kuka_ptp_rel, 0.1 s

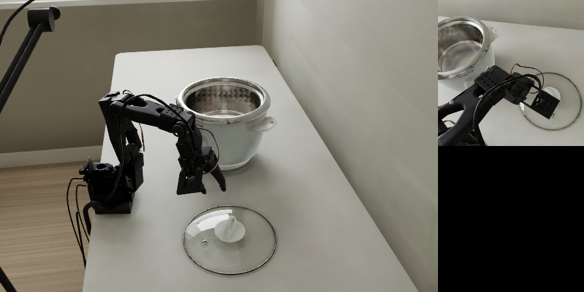R joints 20 -16 26 60 9, 202 -73 90, 27 -13 -95, -95 15 -29, 35. Camera 206 -766 661, 2 83 -56, 100 -2 0

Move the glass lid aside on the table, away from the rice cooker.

PTP_REL {A1 1.15, A2 6.80, A3 -7.75, A4 2.05, A5 -0.12}
GRIP(34.7)
